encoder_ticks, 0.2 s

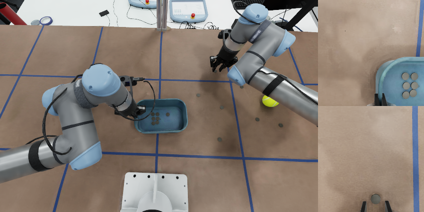R joints 53 -50 62 -70 124 49, 663 -326 28, 0 -1 -100, -1 -100 1, 35. L joints -26 -123 -100 -97 -109 -78, 372 99 68, 1 -11 -99, 7 -99 11, 7. Camera 199 -14 647, 36 1 -93, 3 -100 0
2646,1475,2759,1254,3459,2606,35,1754,654,906,944,809,1161,7

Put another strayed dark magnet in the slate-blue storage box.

2645,1478,2751,1260,3458,2607,35,1754,654,906,944,809,1161,0
